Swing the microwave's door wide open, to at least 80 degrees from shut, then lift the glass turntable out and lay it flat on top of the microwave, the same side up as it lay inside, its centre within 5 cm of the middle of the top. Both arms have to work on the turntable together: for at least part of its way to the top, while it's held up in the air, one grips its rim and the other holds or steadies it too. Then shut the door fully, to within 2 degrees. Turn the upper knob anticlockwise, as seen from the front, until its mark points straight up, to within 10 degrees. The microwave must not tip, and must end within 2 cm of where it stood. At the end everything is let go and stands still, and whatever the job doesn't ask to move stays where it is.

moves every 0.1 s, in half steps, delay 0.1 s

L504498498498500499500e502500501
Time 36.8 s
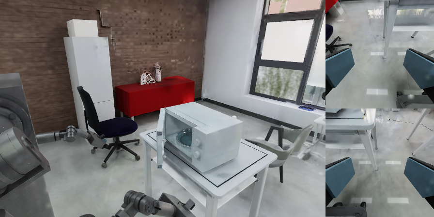C521 R534673390560567543559499419082e443636318 L403684546559566547559504419083e307639479 E500534

L513498490492496497500e509500502
L528496483486494492500e519500504
L545490476480492490500e530500510
L557484467474490488500e540498513
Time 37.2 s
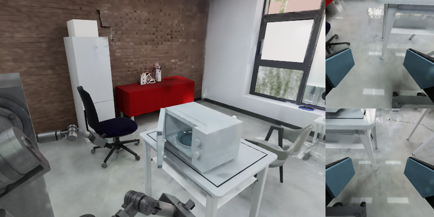C521 R534673390560567543559499419082e443636318 L407682545560566545562497421083e310639480 E500534

L570474460469488485500e548496513
L579468451465486484500e556494515
L586460442462488484500e562490516
L591452431458488486500e570486520
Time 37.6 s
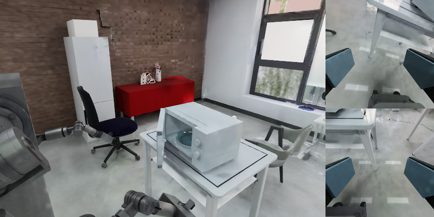C521 R534673390560567543559499419082e443636318 L423676535564569534567471432083e321638483 E500534

L590442425458488489500e574480520
L589432417457490491500e577474520
L586426412456490492500e579468521
L582418404458492496500e582462521
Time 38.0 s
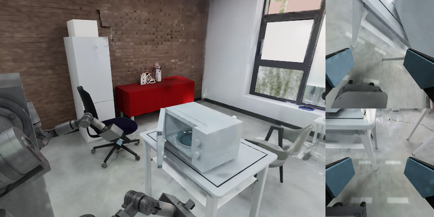C521 R534673390560567543559499419082e443636318 L442663518568572516569446453083e337633487 E500534

L570414400460492500500e583456519
L558410399464494505500e581450515
L545410399468494509500e579444514
L530414405473494510500e572442511
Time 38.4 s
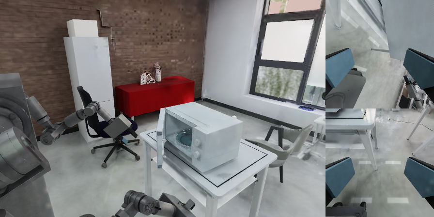C521 R534673390560567543559499419082e443636318 L456645497565576498573436475083e355623491 E500534

L518416409478494513500e568438508
L506420418484492515500e565434506
L498424426488492516500e559432504
L489432434492492517500e554434501
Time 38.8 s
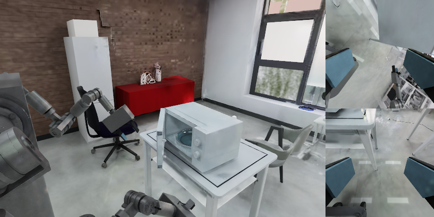C521 R534673390560567543559499419082e443636318 L459627478557581489581442490083e369609493 E500534

L482436444498490516500e547434497
L479442454502490514500e540438497
L476450465503490512500e534442495
L476458475504488511500e528448496
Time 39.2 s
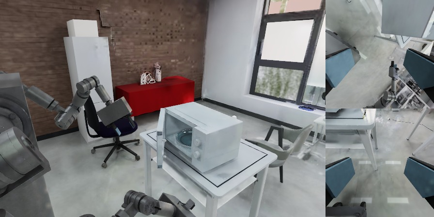C521 R534673390560567543559499419082e443636318 L455614466548587492588452498083e379595492 E500534

L477466481507488510500e523454492
L479470484507490508500e520460493
L483476490506492505500e514468495
L488486493505494504500e510478497
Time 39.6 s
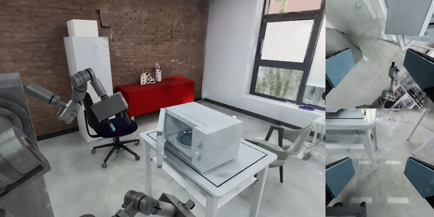C521 R534673390560567543559499419082e443636318 L450607463542591500590458504083e384586491 E500534

L492494497e505488496
L496498499e501496498
hold
hold
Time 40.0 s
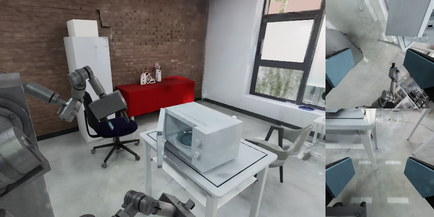C521 R534673390560567543559499419082e443636318 L449605462541591502591459505083e385583491 E500534

L498504499
L498504499
hold
R503496500500500497500e501500498
R512484497494498491500e508498493
R522468497488494479500e515496486
R531452498484490468500e520494480
R533440502479486462500e525490476
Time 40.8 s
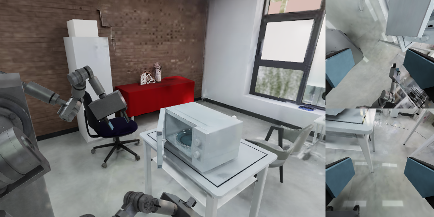C521 R538668389567562541560487421082e445636316 L449605462541591502591459505083e385583491 E500534

R529426511476482455500e531488471
R518418523475478449500e534486468
R502416534473474445500e535482463
R483418542473470443500e535480463
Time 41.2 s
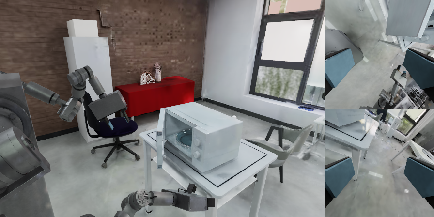C521 R543651393580543542560452436082e451633310 L449605462541591502591459505083e385583491 E500534

R461432553473464443500e534478461
R437448558471460446500e534476461
R416468560471456449500e533474462
R401490553473456453500e530474463
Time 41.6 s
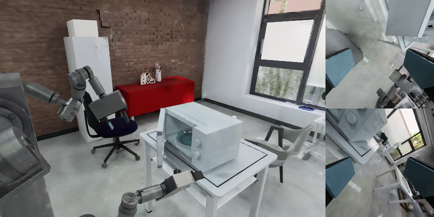C521 R532637405579518559545418465082e458628301 L449605462541591502591459505083e385583491 E500534

R388514544474456458500e526474465
R381530533473454463500e523474465
R385542517474458468500e521476468
R389552505477460473500e519476472
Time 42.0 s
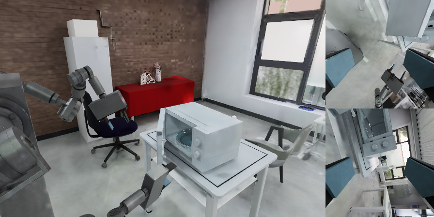C521 R507640415558511581523403496082e464623294 L449605462541591502591459505083e385583491 E500534

R404550496480466480500e515480476
R421544489482472484500e510484480
R444534488488480489500e508488486
R469522492495490494500e505494494
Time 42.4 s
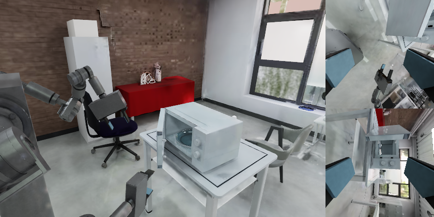C521 R487649414539516591508401514082e467619289 L449605462541591502591459505083e385583491 E500534

R490508497e501498498
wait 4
B504502499
B509504498
B513506497
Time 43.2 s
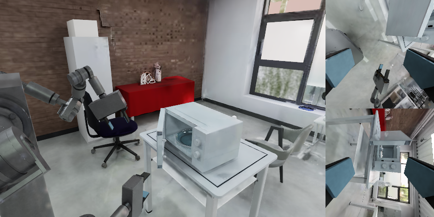C521 R484651414536516592506401515082e467618289 L449605462541591502591459505083e386583491 E500534

B516507497
B517508497
B517508497
B518508497
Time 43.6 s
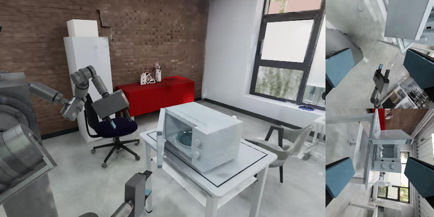C521 R487651417537516592506401515082e469618292 L452605465541591502591459504083e388583494 E500534

B518508497
B518508497
B518508497
B517508497
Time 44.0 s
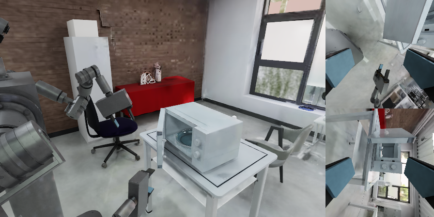C521 R489651421537516591506401515082e471618295 L455605469541591502591459504083e391583498 E500534

B517507497
B517507498
B517507498
B517508497
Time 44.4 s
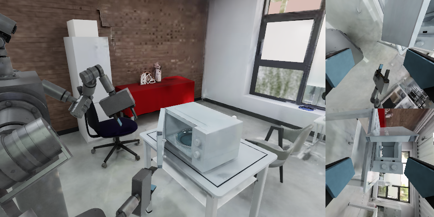C521 R492651424538516591506401515082e473618299 L458605473541591501591459503083e395583502 E500534

B517508497
B517508497
B518508497
B518508497
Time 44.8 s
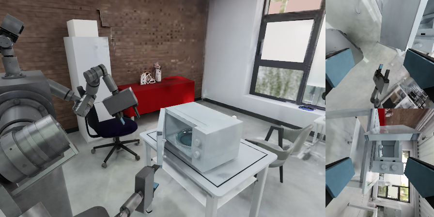C521 R495651428538516591506401515082e475618303 L461605477541591501591459503083e398583506 E500534

B518508497
B518508497
B517508497
B517508497
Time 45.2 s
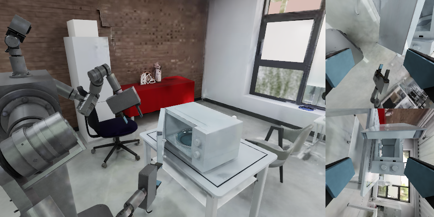C521 R498651431539516591506401515082e478618306 L464605480541591501591459502083e401583511 E500534

B517508497
B517508497
B517508497
B517508497
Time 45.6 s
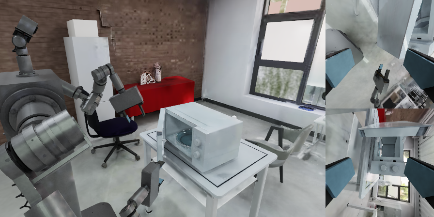C521 R501651435539516590506401515082e480618310 L467605484541591501591459502083e404583515 E500534

B517508497
B518508497
B518508497
B518508497
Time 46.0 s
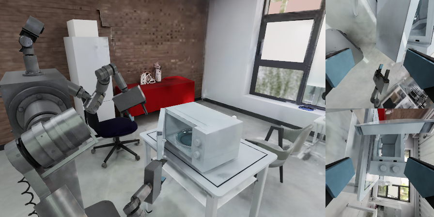C521 R503651438540516590506401515082e482618314 L470605488541591500591459501083e408583519 E500534

B517508497
B517508497
B517508497
B517508497
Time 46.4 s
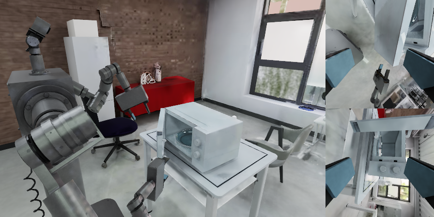C521 R506651442540516590506401515082e484618317 L473605491541591500591459501083e411583523 E500534

B518508497
B518508497
B518508497
B517508497
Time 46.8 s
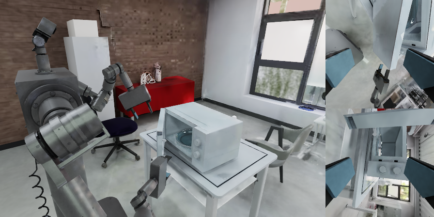C521 R509651445541516590506401515082e486618321 L477605495541591500591459500083e414583527 E500534

B517508497
B517507497
B517507497
B518508497
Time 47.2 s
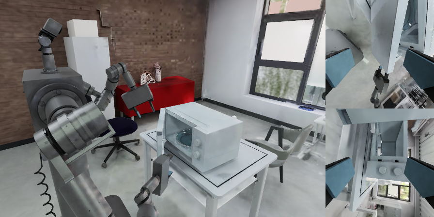C521 R512651448541516590506401515082e488618324 L480605499541591500591459500083e418583531 E500534

B518508497
B518508497
B517508497
B517508497
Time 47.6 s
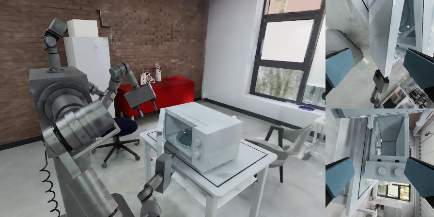C521 R515651452542516589506401515082e491618328 L483605502541591499591459499083e421583535 E500534

B517508497
B517508497
B517508497
B517508497
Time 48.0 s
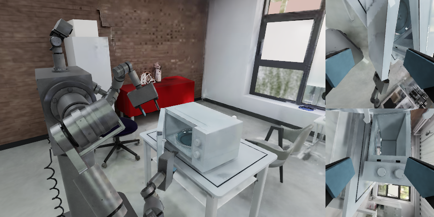C521 R518651455543516589507401515082e493618331 L486605506541591499591459498083e425583539 E500534

B518508497
B518508497
B518508497
B517508497
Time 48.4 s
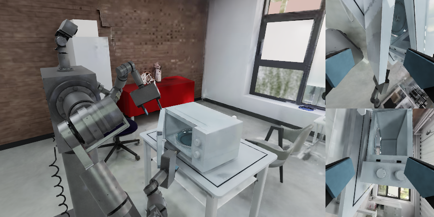C521 R521651459543516589507401515082e495618335 L490605509541591499591459498083e428583543 E500534

B517508497
B517508498
B517508498
B517508497
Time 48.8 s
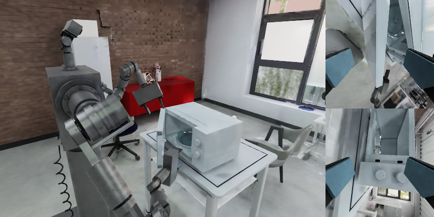C521 R524651462543516589507401515082e497618339 L493605513541591499591459497083e432583546 E500534

B517508497
B518508497
B518508497
B513506498
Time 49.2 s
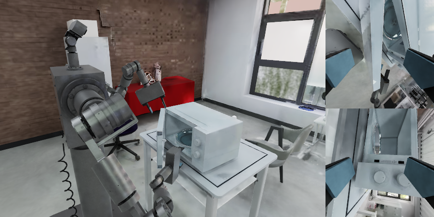C521 R527651465544516588507401515082e499618342 L496605516541591499591459497083e435583550 E500534

B508504499
hold
hold
hold
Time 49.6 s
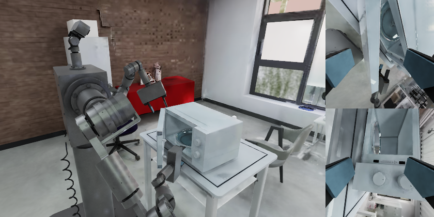C521 R529651467544516588507401515082e501618344 L498605518541591498591459497083e437583552 E500534

hold
R501502503499500502489 L502510497502500501492
R501504503497500501489 L504522490502500501492
R501502503498500499495 L505526489
R502502504 L505526489e497500512
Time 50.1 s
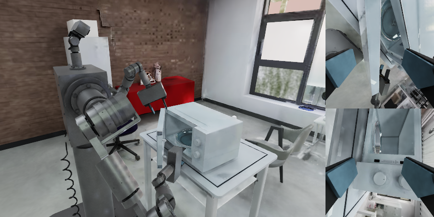C521 R529652467544517588507402516073e501618344 L498608517541591499591459496077e437584552 E500534

R501504506 L503524488500502500500e498498515
R501504506 L504526493
R501502506 L505526491
R502502504499500502500 L504526490502502501500
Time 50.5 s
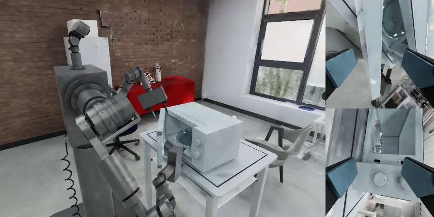C521 R530652468545517588507402516072e501619345 L500613514542591498591458495076e436585553 E500534

R501504503499500502492 L502526492502502501489
R501504506497500501492 L502528497500500500489
R501504506 L501528498499500502495
R501502506 L501530498
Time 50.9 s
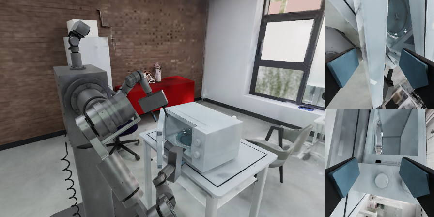C521 R530653469544519588507402518065e501619346 L500619512541591498591459495067e435588552 E500534

R501502503 L503526499
R501502503 L497522501500504500494
R501504506 L492518502500508500495
R502504508499500502494 L485514502500510500493
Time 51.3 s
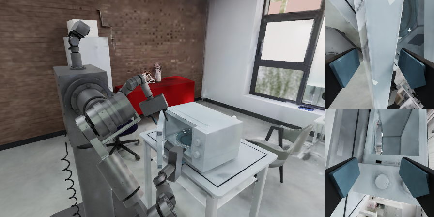C521 R530654470545519587508402518065e501619347 L500624513540591497591459493063e434591553 E500534

R501502510497500501494 L480508502500512500494e486528503
R501502514497502501489 L476504504500516500491e485528505
R500504519499502502490 L472504504500518500493
R497504520499500502495 L472502507500518500500
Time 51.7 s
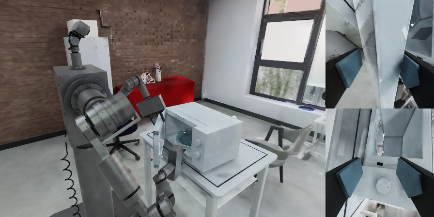C521 R530655473545521587509402520054e501621349 L496625513540591493590459483054e431596555 E500534

R498506518 L475502506500516500500
R498506522497500501490 L474502508500516500500
R500506526497502501490 L473500509500518500500e485520509
R499504528499502502500e518498532 L474500512500518500500e484520507
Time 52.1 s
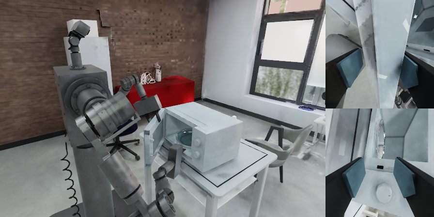C521 R530656477545523586509403521045e501622354 L490626515539591488586459471053e428598560 E500534

R498504527496500502500e524494533 L474502508499516502500
R499504528497500501492 L475502510500516500500
R499504528499502502492 L476500513500518500500
R499506528496504502500 L474500515500518500500
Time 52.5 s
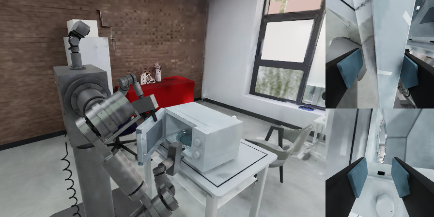C521 R530658483546525585511403523037e504622360 L484626517537591483582459459053e425602563 E500534

R499504528e526488542 L477500514500518500500e486514508
R497500517e535480531 L488500509500510500500e491514495
R501500517497502501493 L487500506499508502500
R504506524496506502493 L479500511500516500500
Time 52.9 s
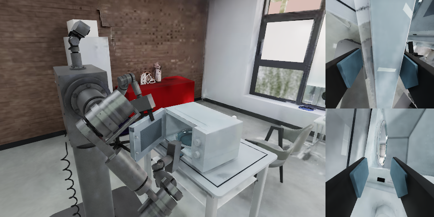C521 R530658487547527584513404524033e507621367 L480626519534592479577460451053e423604566 E500534

R501504529496506502500 L478500517500518500500
R499504528496506502500e524484550 L478500517500516500500
R499504528497504501495e530476551 L480500518500516500500
R503502530497504501495 L479502520500518500500e485508512
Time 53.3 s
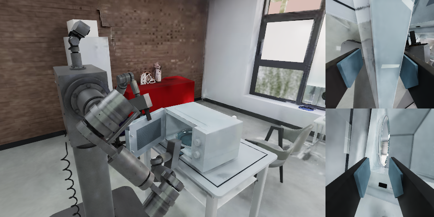C521 R531660493551531580516405527028e509620375 L476626522531591474570459441053e420604570 E500534

R501502529496506502500 L480500521500518500500e488510509
R498502522 L481500519500516500500
R498502515e521476534 L483500520500516500500
R502502513499502502500e526470537 L482500522500518500500
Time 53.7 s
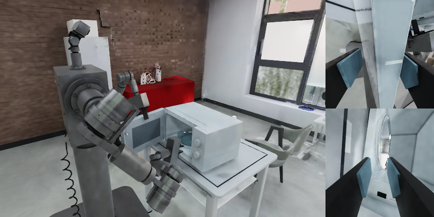C521 R531661498553533578518406528025e510619383 L471626526528591471561460432053e417605574 E500534

R503498514498502499500 L482500522500518500500
R501500514498504499500 L484496518500514500500
R501502514e512480533 L487494518500512500500
R500500512499500502500e520472533 L494484510500508500513
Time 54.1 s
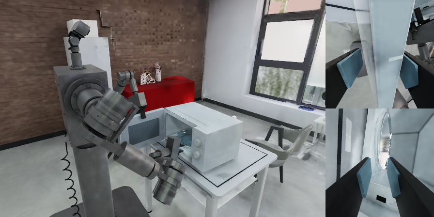C521 R531661500555534576519406529025e513615389 L467626530523591467552460425053e415604578 E500534

R501500510 L500474504500502500513
R501502510 L503472502500500500505
R499502509500502500500 L502474501
R499500509e509482527 L502474501
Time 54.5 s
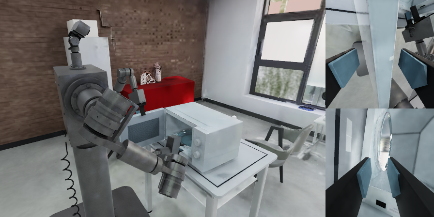C521 R532661503555535576519406529025e515612393 L467621532523592467550460423066e416601580 E500534

R499502506e514476527 L506478501
R501500505 L506482501
R500500504 L506484501
R500500504 L506484501
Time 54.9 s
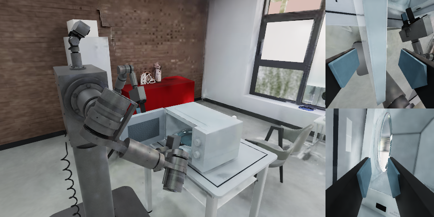C521 R532662504555535576519406529025e516609397 L468616532523592467550460423066e418597580 E500534

L506486501
R501500503 L506488501
Re504490512 L504490500
R499502502e506488513 L504490500e504484509
